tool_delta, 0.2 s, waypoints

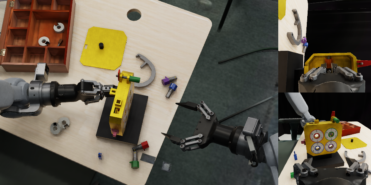R 81 898 304, -84 36 41, 44 0 90, 90. L -45 908 387, 100 0 6, 0 -100 1, 13. Camera 1015, 0 92 39, 100 0 0

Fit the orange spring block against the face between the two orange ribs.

L500500500500500500513
